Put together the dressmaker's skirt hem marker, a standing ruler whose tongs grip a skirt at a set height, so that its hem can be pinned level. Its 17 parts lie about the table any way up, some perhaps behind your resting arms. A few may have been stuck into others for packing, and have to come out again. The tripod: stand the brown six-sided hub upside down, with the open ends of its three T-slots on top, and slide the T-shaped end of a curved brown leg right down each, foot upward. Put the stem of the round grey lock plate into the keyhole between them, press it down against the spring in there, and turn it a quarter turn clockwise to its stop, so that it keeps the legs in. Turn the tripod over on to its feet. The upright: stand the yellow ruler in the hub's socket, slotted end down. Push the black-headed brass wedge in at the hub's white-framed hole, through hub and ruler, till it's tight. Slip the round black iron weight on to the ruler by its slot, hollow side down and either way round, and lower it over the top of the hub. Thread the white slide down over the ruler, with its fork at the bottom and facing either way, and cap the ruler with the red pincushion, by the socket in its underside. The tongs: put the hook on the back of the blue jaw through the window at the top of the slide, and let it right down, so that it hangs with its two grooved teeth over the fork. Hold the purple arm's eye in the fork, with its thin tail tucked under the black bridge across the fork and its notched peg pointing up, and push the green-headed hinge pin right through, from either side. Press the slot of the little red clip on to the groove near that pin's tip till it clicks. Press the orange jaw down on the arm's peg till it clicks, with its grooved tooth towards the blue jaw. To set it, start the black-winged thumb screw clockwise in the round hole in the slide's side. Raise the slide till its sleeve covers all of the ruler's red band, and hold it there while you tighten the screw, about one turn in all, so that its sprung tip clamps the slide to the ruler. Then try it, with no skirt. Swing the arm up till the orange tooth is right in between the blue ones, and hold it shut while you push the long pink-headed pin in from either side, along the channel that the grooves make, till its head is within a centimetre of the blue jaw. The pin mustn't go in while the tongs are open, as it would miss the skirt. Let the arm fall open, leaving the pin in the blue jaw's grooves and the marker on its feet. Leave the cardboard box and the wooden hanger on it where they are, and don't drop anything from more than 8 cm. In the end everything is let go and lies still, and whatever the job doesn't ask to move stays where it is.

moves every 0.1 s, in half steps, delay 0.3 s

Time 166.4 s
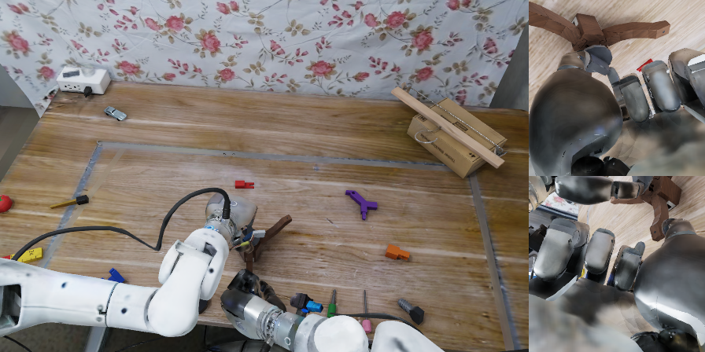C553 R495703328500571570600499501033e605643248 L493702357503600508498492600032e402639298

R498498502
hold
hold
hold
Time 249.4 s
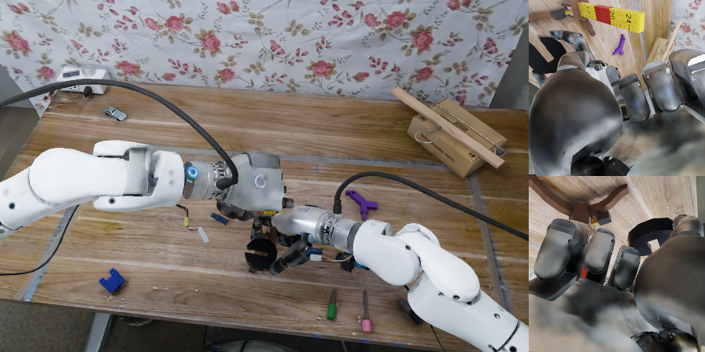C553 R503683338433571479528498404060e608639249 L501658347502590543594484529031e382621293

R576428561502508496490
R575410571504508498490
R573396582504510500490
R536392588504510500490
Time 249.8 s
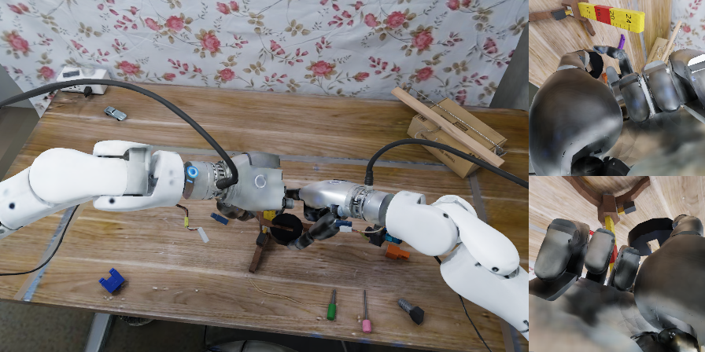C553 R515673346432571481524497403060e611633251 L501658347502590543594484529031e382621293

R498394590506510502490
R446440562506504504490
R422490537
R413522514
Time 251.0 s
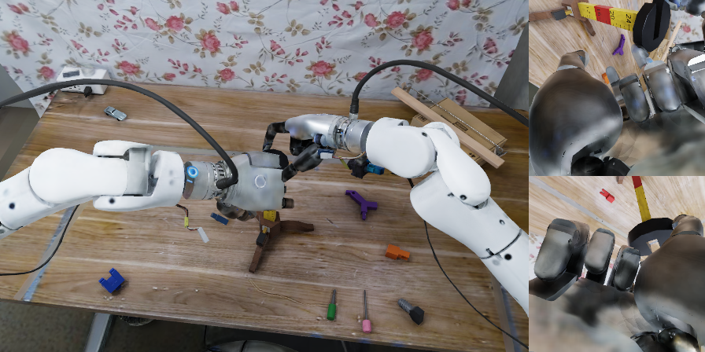C553 R506654368430570487517499401060e603635273 L501658347502590543594484529031e382621293

hold
R502506500500502500490
R500512500
R500518498
R500520498500502500490
R500518498
R500514496
R500508498
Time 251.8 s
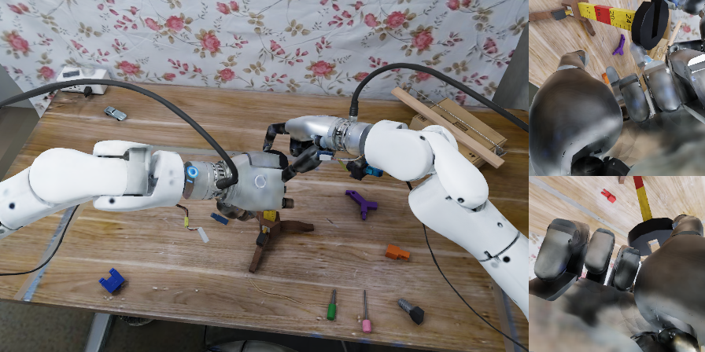C553 R506656369430570489516500401060e602635272 L501658347502590543594484529031e382621293

R502504498
R502504498
hold
hold
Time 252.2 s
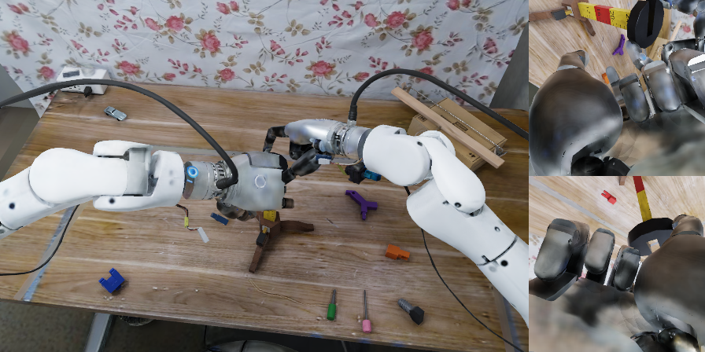C553 R506657368430570489515500401060e602636272 L501658347502590543594484529031e382621293

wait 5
R500504502
R498508502
R500514500
R498516498
R500514498
R500514496
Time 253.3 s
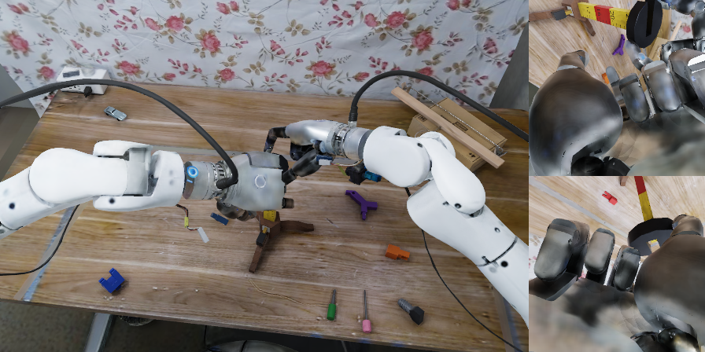C553 R506658369430570490515501401060e602636271 L501658347502590543594484529032e382621293

R500514496
R500514496
R500514496
R500514496
R500512496
R500512496
R500512496
R500512496
R500512496
R500512494
R500512494
R500502496
R500494498
R500486500500500500490
R500478502
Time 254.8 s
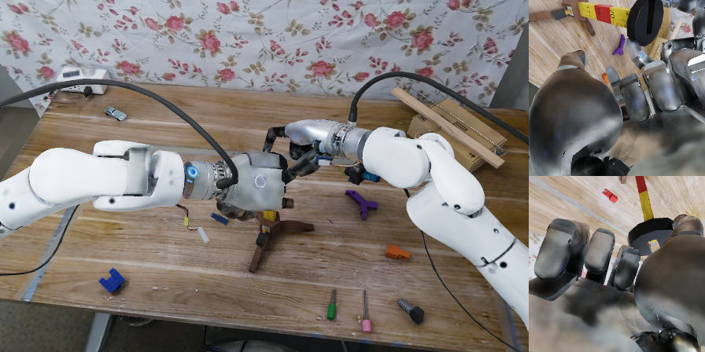C553 R506658369429570490515502401060e602636271 L501658347502590543594484529032e382621293

R498480502
R500482506
R500486504
R500488504
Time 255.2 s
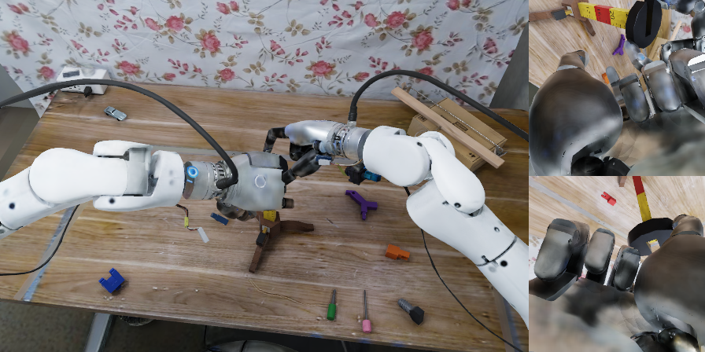C553 R506657368430570489515500401060e602636272 L501658347502590543594484529032e382621293

R500488504
R500488504
R500490502
R500494502
hold
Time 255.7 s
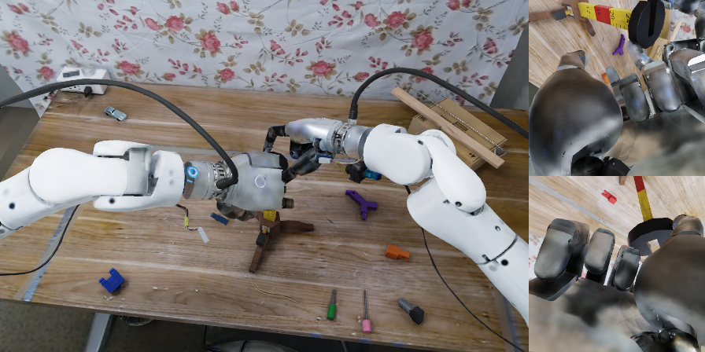C553 R506656369430570490515500401060e602636272 L501658347502590543594484529032e382621293

hold
hold
hold
R500506498
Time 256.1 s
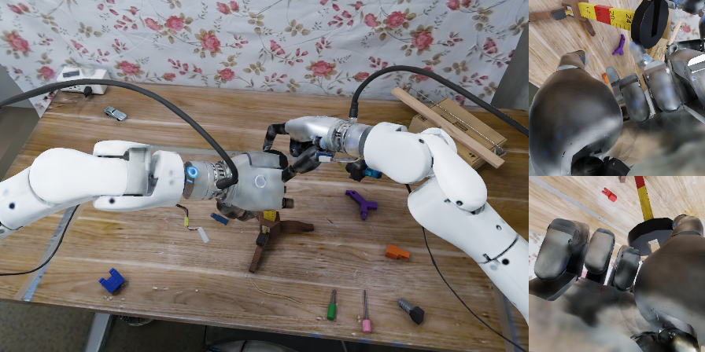C553 R506656369430570490515501401060e602636272 L501658347502590543594484529032e382621293

R500512496498502500490
R500518494
R500512494
R500508494
R498506496
R498504496
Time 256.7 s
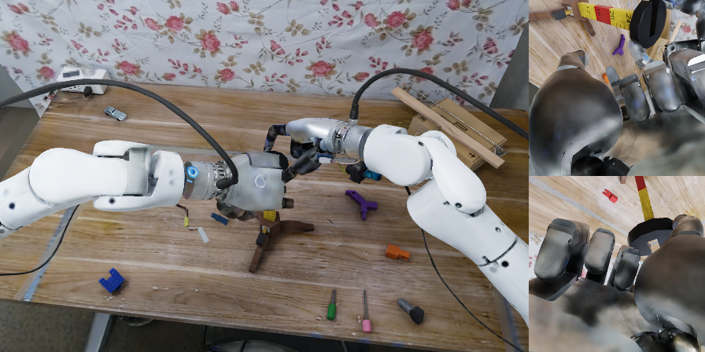C553 R506657369429570491514501401060e602636271 L501658347502590543594484529032e382621293

R498504496
R498504496
hold
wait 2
R498506500
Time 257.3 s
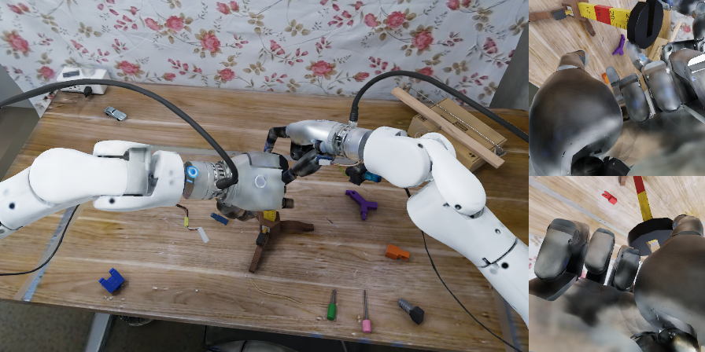C553 R506657368429570490514500401060e603636271 L501658347502590543594484529032e382621293

R498510500
R500514500
R500514500
R500510500
R500504500
hold
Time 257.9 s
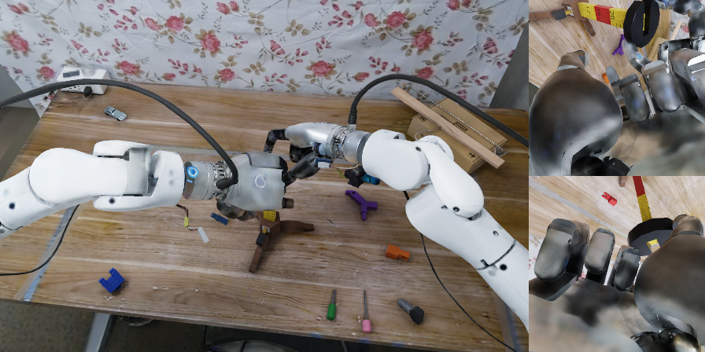C553 R506659368430570490514500401060e602636271 L501658347502590543594484529032e382621293

hold
R500520500498500500490
R500538500
R500550500
R498552498
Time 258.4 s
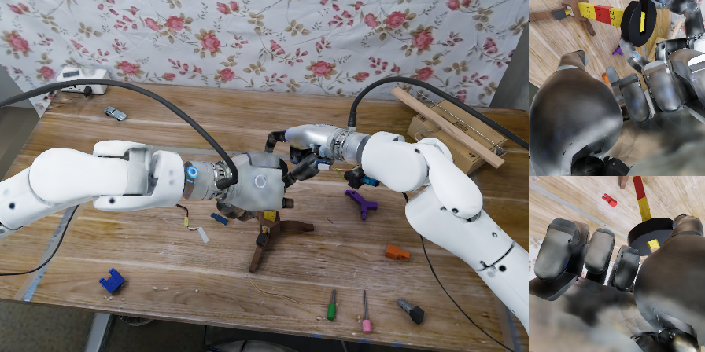C553 R506660368430570490514500401060e602637270 L501658347502590543594484529032e382621293

R498550498
R500550496
R500550496
R498550498
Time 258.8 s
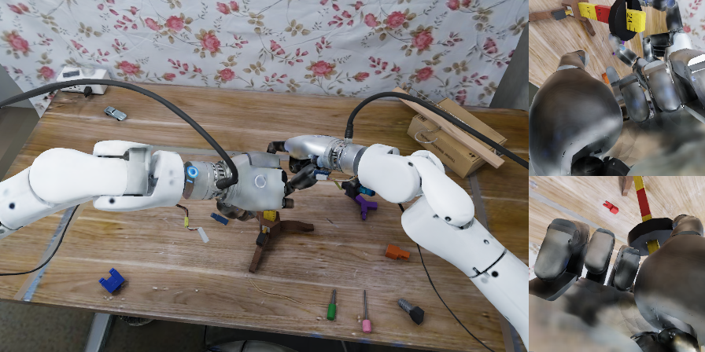C553 R506669369430570490514500401060e602639269 L501658347502590543594484529032e382621293

R498550498
R498550498
R500550496
R500550496
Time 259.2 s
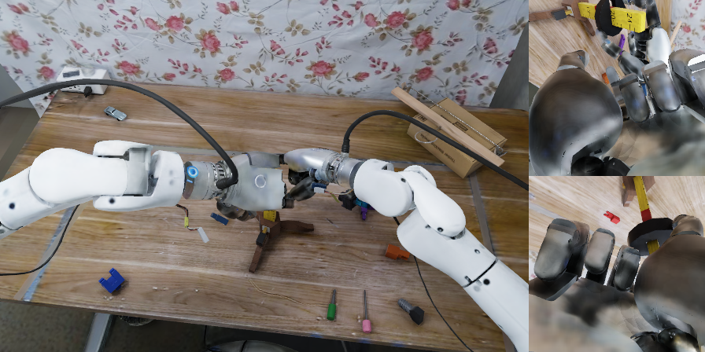C553 R506679369430570490514500401060e601641267 L501658347502590543594484529032e382621293

R498550498
R498550498
R498530498
R498524498
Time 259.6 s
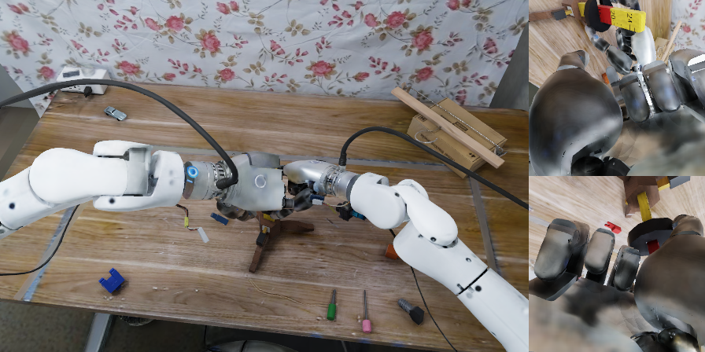C553 R506689369430570490514500401060e599644266 L501658347502590543594484529032e382621293

R496524500
R498520498
R500520496
R498518498
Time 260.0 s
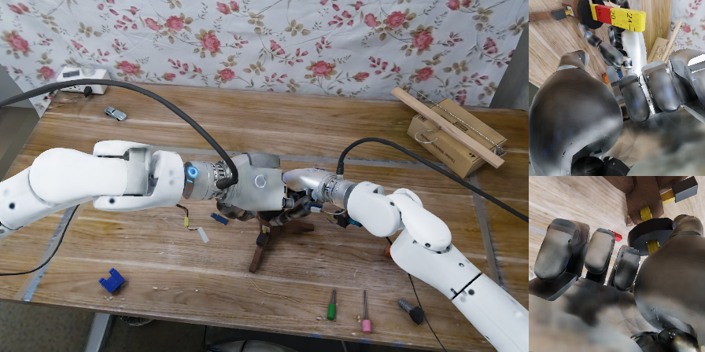C553 R506694369430570490514500401060e598645265 L501658347502590543594484529032e382621293

R498518498
R496510498
R498510500
R498512500
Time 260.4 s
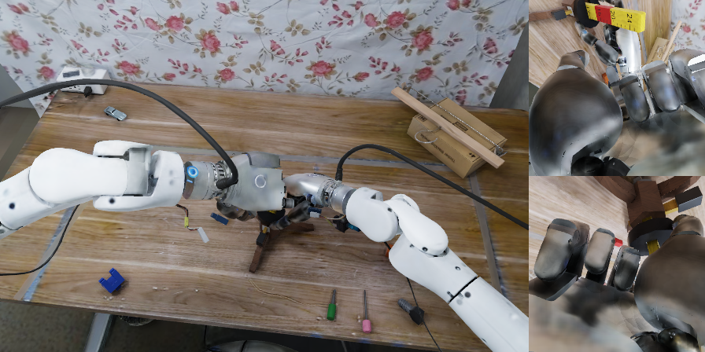C553 R506699369430570490514499401060e597646265 L501658347502590543594484529032e382621293

R498516498
R496514498
R498508498
hold
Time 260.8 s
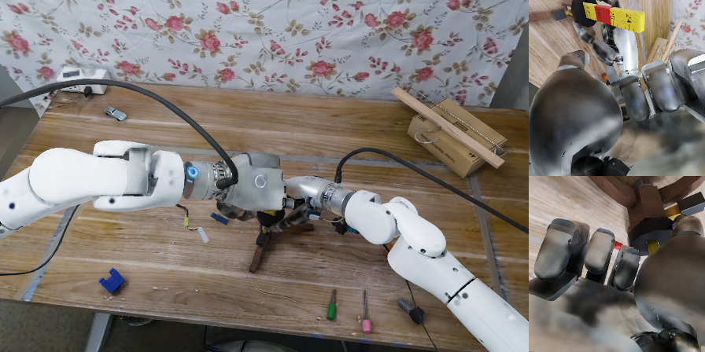C553 R506701369430570490514500401060e596647265 L501658347502590543594484529032e382621293

hold
hold
R496502500
R496506502498502500490
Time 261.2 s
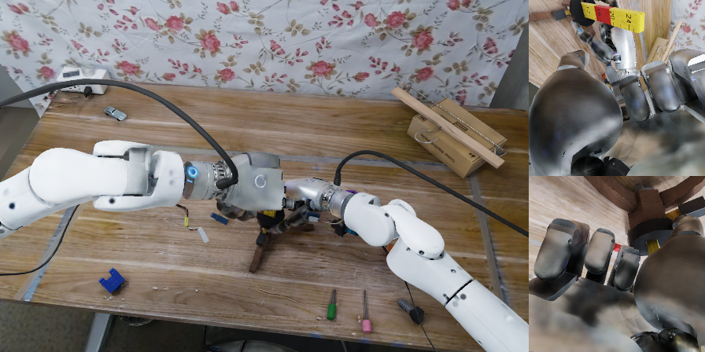C553 R506702369430570490514499401060e596647265 L501658347502590543594484529032e382621293

R496508502
R498508502
R500508502
R500508500
R500504500
hold
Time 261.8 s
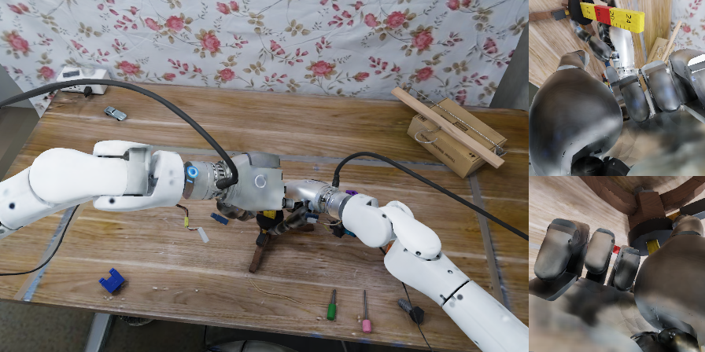C553 R506704369429570490513498401060e595648265 L501658347502590543594484529032e382621293

hold
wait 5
R500502500500500500525
R500500500500500500525
R500500500500500500518
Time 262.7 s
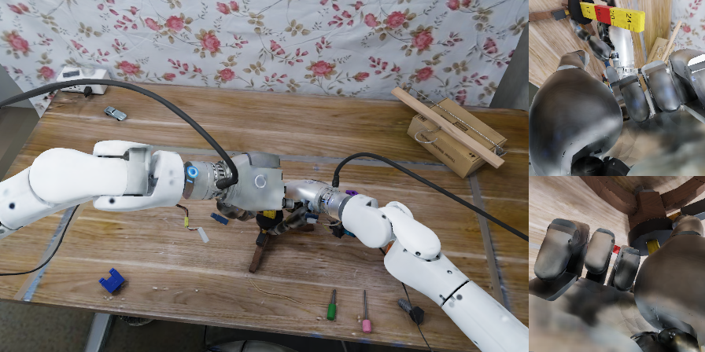C553 R506704369429570490513499401059e595648265 L501658347502590543594484529032e382621293

hold
R516482503
R532466504
R545458509
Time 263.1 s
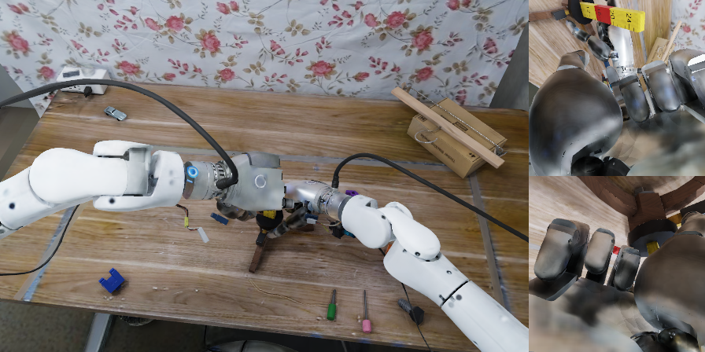C553 R505704369429570490513499401078e596647265 L501658347502590543594484529032e382621293

R545458509
R528474504
R512488503
R502496500
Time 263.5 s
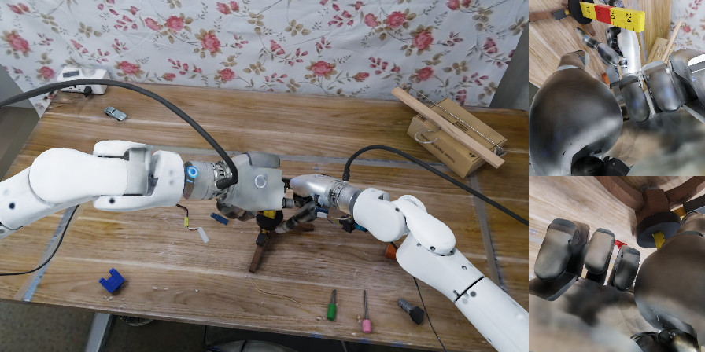C553 R512698370429570489513498401078e598645265 L501658347502590543594484529032e382621293

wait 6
R551504485497508492500
R600510470495516484500
R632516460495520480493
R631518454495520480493
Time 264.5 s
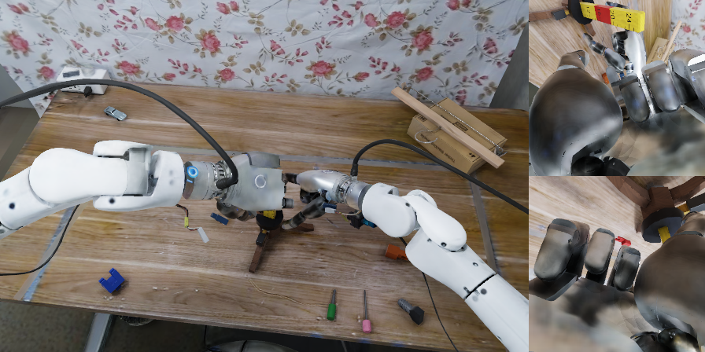C553 R516696369430571491512498401078e603641261 L501658347502590543594484529032e382621293

R633520453493520478494
R635520453493520478500
R637518453493520478495
R639520451493520478500
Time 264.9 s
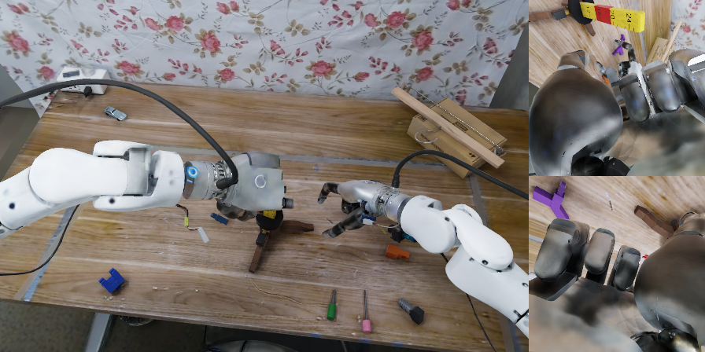C553 R539698363438579497499495400072e611632252 L501658347502590543594484529032e382621293

R639522449492518476495e519430451
R639524447490518477500e509442451
R637526443491522481500
R641530441491522479500
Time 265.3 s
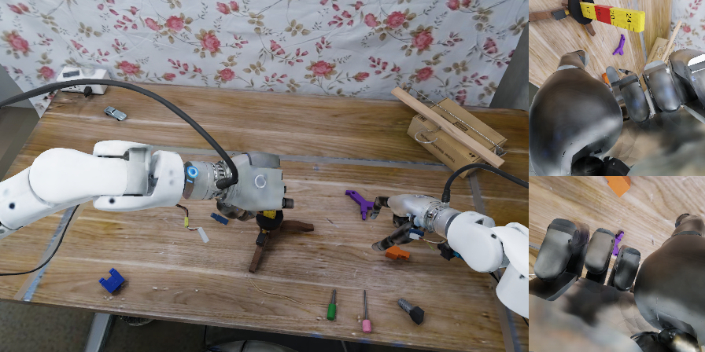C553 R570699355452588502482493402062e619615241 L501658347502590543594484529032e382621293

R644530437489522479494e491540424
R644528439491524481494e489550427
R635518451495524482500
R633512455495522482500
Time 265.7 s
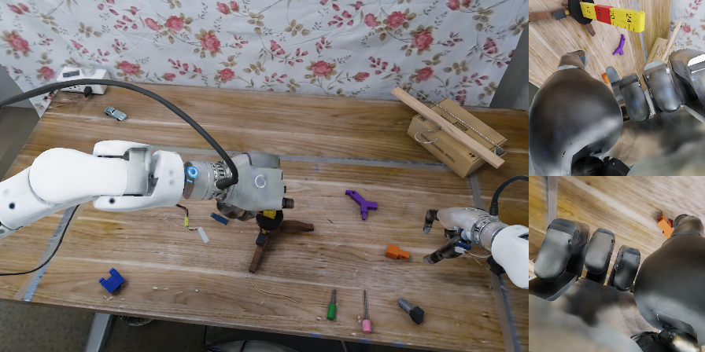C553 R594702347465594503470492405058e619610233 L501658347502590543594484529032e382621293

R635516453493522482500
R635516451493522482500e490522473
R621516456493520482500e491526479
R604512465497518486500
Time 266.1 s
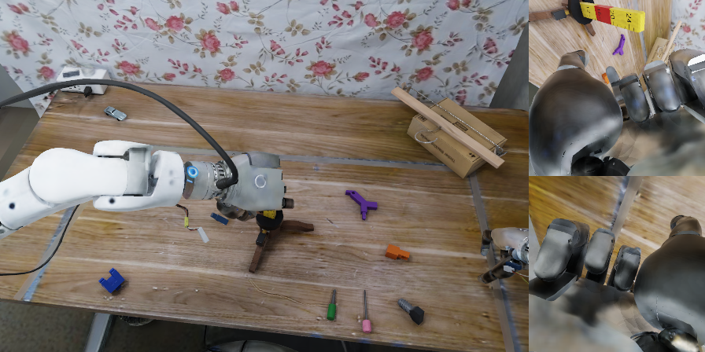C553 R621705338479598504455494411054e617616223 L501658347502590543594484529032e382621293

R591508474497514488500
R584508473497514488500
R580508473497512488500
R576508473497512488500
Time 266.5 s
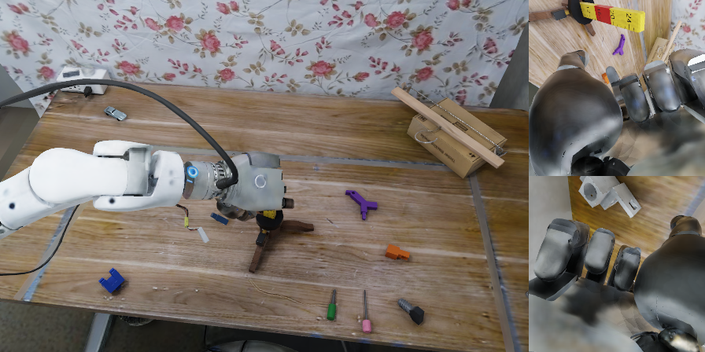C553 R644707331491600501444496417054e616619219 L501658347502590543594484529032e382621293

R549508481497508492500e496514500
R516506493e496514498
hold
hold
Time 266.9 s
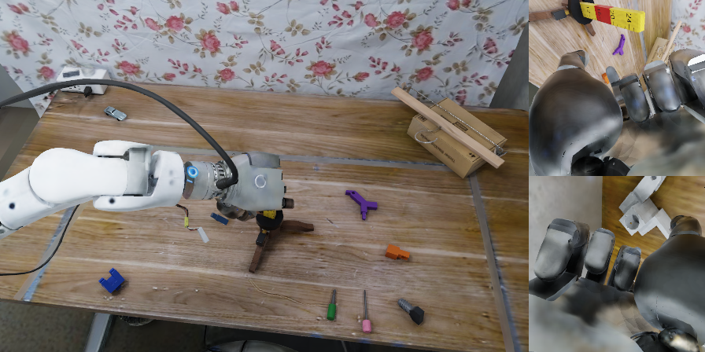C553 R660708326500600500437500422054e616619219 L501658347502590543594484529032e382621293

R502502496
R502504496
hold
hold
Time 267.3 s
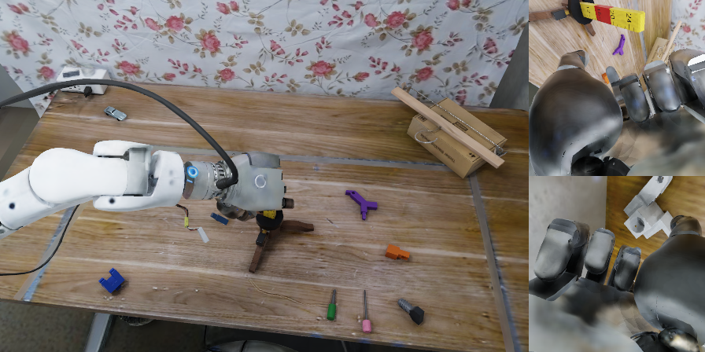C553 R660709326499600500437500422054e616620219 L501658347502590543594484529032e382621293

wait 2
R519512491
R539524483
R537532484498500500494
R523534490498500500494
R508528501500498500495
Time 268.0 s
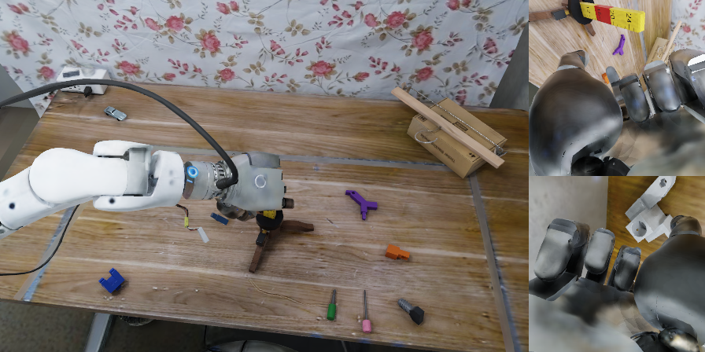C553 R662710325499600500437500422054e616620220 L501658347502590543594484529032e382621293

R502524506e492524506
R499516508500500500493e492522504
R495510508502502502494
R497500508502500500463
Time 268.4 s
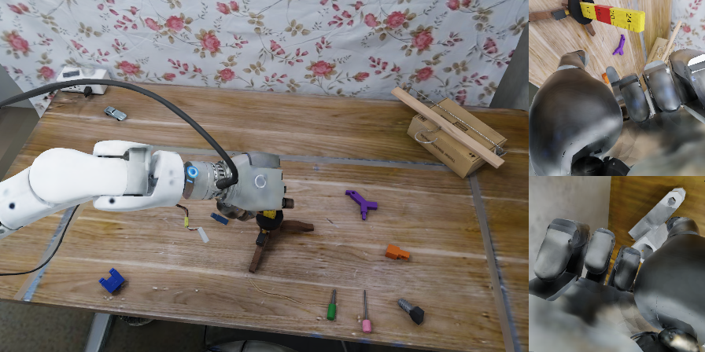C553 R667717323500600499438499422044e616622221 L501658347502590543594484529032e382621293

R500498504500500500466
R500498502500500500479
R500498502500500500479
R500498502500500500479
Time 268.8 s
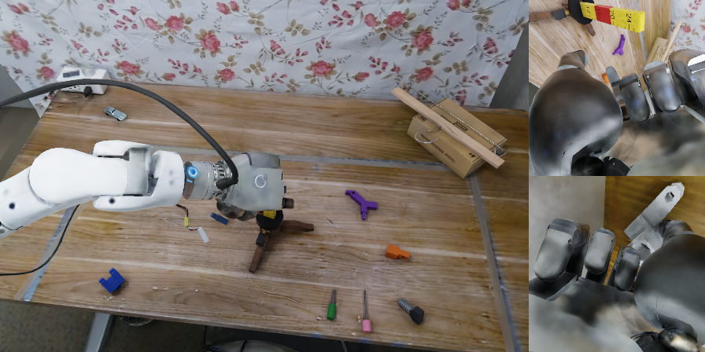C553 R666719324499600499438499422025e615624222 L501658347502590543594484529032e382621293

R500472502
R500448502
R502432504
R502434502
R500462500
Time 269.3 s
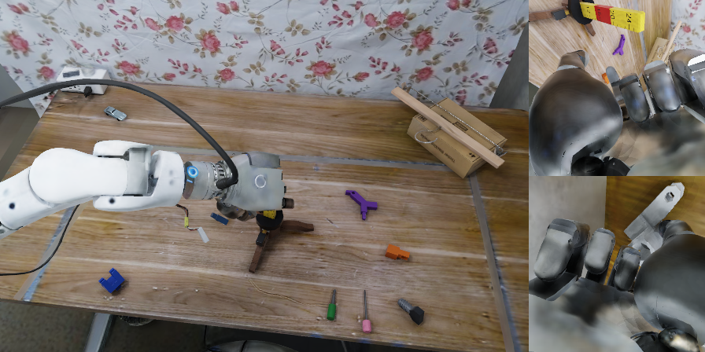C553 R666716323499600499437498422025e615624221 L501658347502590543594484529032e382621293

R500488500
R500502496
hold
hold
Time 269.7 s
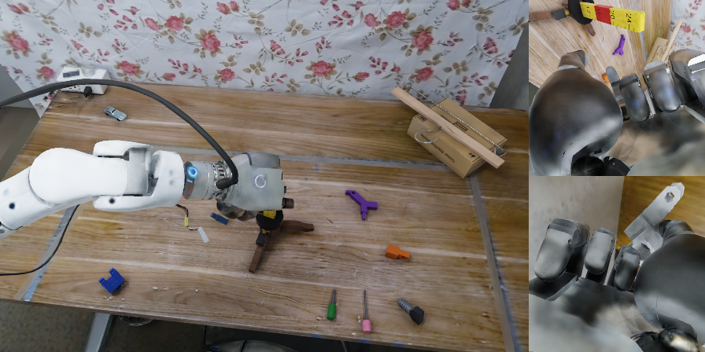C553 R666706324499600500437499422025e616620219 L501658347502590543594484529032e382621293

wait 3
R463472512507498514490
R428446527516496527490
R408426540520494531490
R404424540520494533490
R394422543522494535490
R389420545524494537490
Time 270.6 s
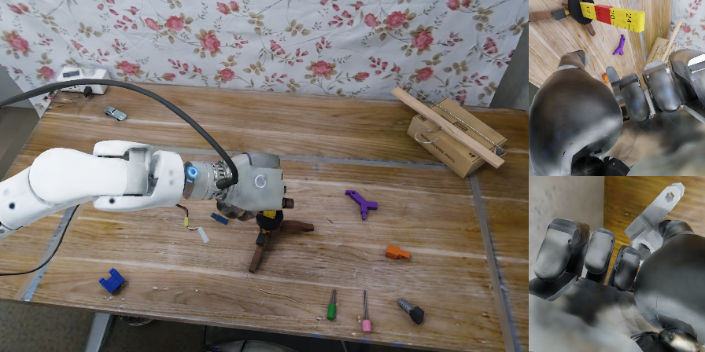C553 R656700327486599505439496421025e615621216 L501658347502590543594484529032e382621293

R383422548524494537490
R381426546522494535490
R375432546522494533490
R373438544522494533490
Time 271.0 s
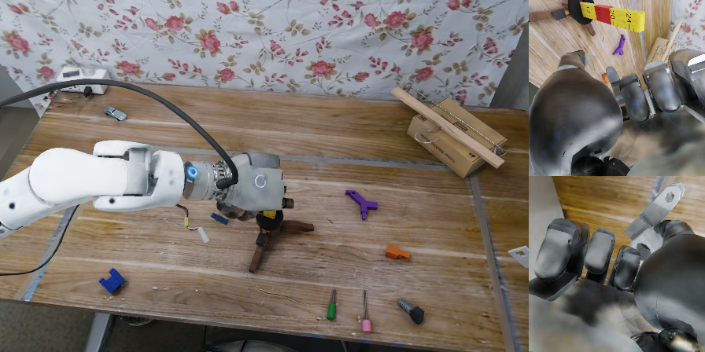C553 R630683336457588520445491417025e612626212 L501658347502590543594484529032e382621293

R366446543520494533490
R366450543518494533490
R360452541518494531490
R360456541518496529490
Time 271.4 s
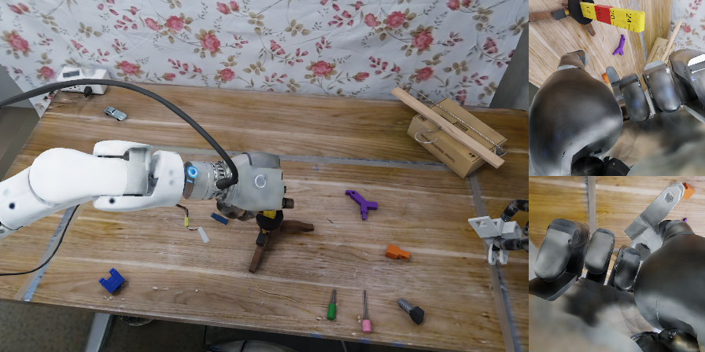C553 R608672343439574528449491414025e609631211 L501658347502590543594484529032e382621293

R356460537518494529490
R354462537518494529490
R352466537518494529490
R350466536516494529490
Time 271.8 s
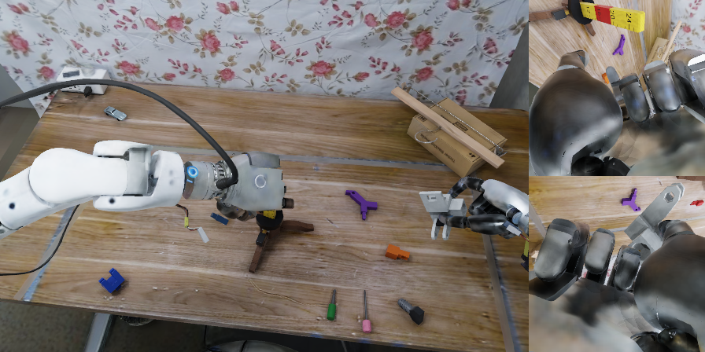C553 R582664351424555535453491412025e605639213 L501658347502590543594484529032e382621293

R354468533516494527490
R358468533516492527490
R372474528513494523490
R383476525511494521490
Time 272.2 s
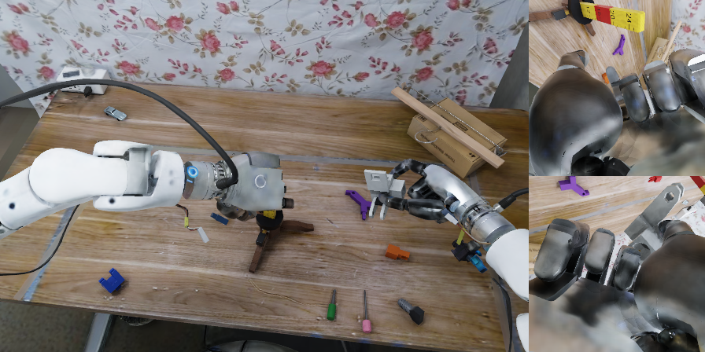C553 R551657359413532538458492410025e599649219 L501658347502590543594484529032e382621293

R395478523511494517490
R407482522509496515490
R413482520509496515490
R413482518509496515490
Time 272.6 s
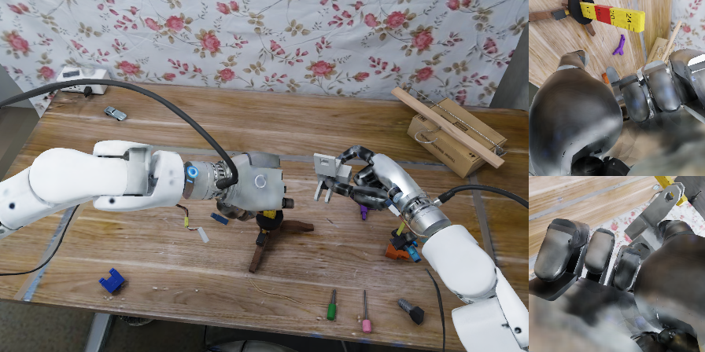C553 R531653363409517537461494408025e592656225 L501658347502590543594484529032e382621293

R413484518509496515490
R413482518509496515490
R447488511505498510490
R478492503
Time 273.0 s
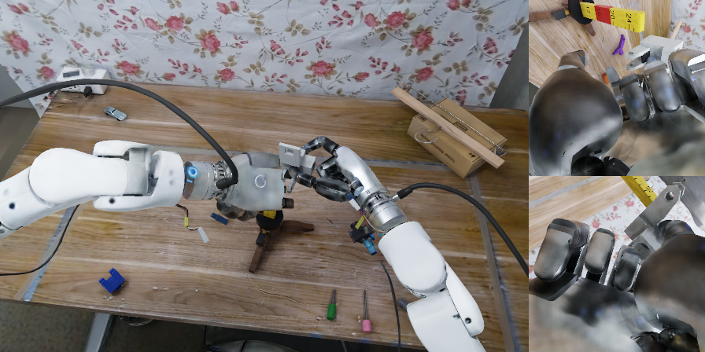C553 R514651367407506536463495407025e585661231 L501658347502590543594484529032e382621293

R498496502
hold
hold
R498496502
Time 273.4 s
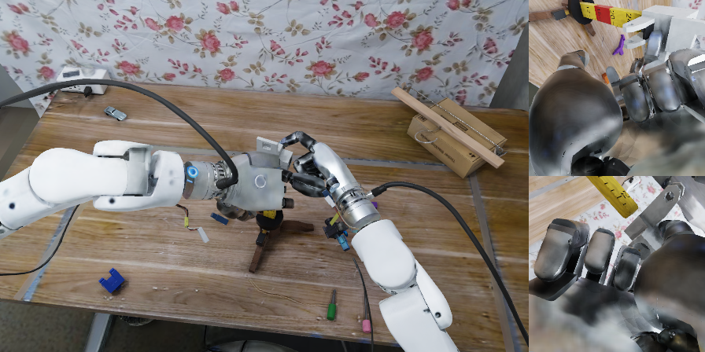C553 R506649369406499535465496406025e580664235 L501658347502590543594484529032e382621293

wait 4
R500506500
R502512498
R502516498
R502514498
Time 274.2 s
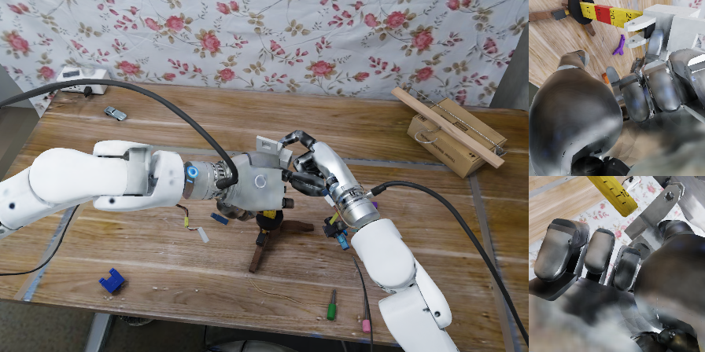C553 R506649369406499535465496407025e580664235 L501658347502590543594484529032e382621293

R502508498
R500504498
hold
hold
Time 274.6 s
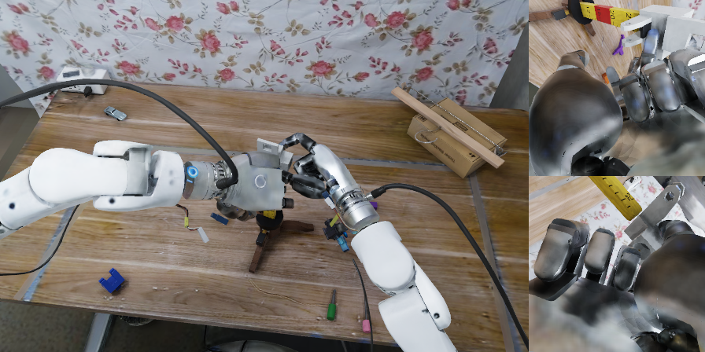C553 R506650369406499535465496407025e580664234 L501658347502590543594484529032e382621293

hold
R500508498500502500490
R500512498
R498516498
R500520498
R500518498
R500518498
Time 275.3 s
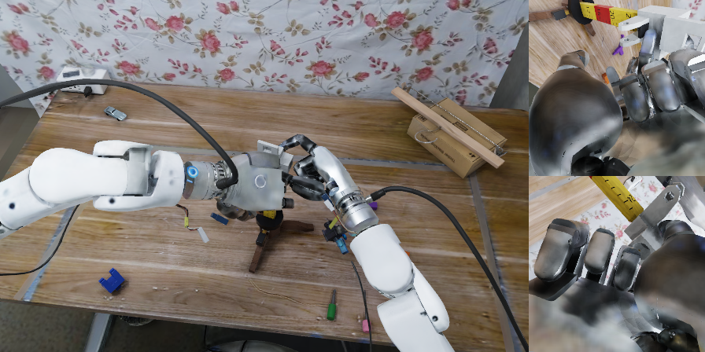C553 R506651369407499536464497407025e580664233 L501658347502590543594484529032e382621293

R500518500
R500518500
R500518500
R500518500
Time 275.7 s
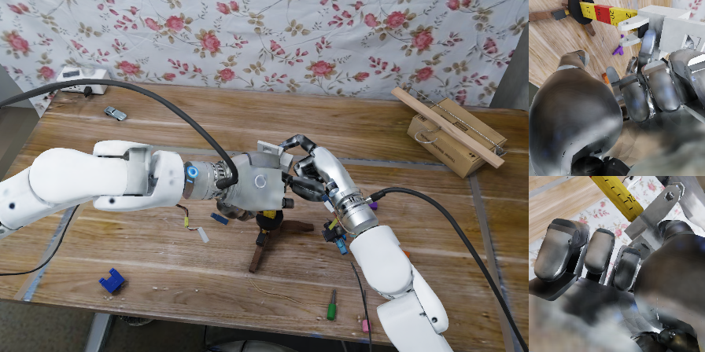C553 R506651369407498536464498407025e579664233 L501658347502590543594484529032e382621293

R500516500
R500516500
R500516500
R500516500
R500516500
R500516500
R500516500
R500510500
R500502500
R500496500
R500490500500500500490
R500484500
R500478500
R500480500
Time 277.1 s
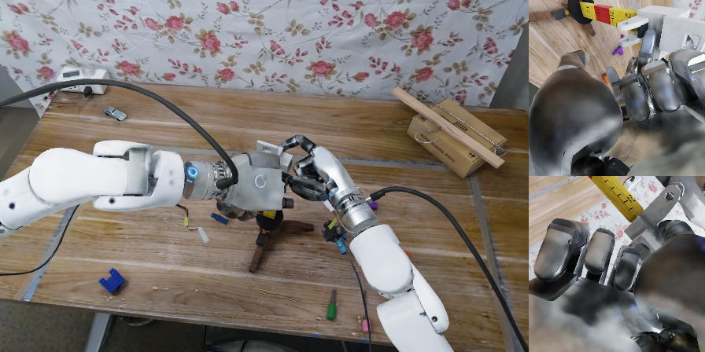C553 R506651369407499536464496407025e579664233 L501658347502590543594484529032e382621293

R502484502
R502488502
R502488502
R500488502
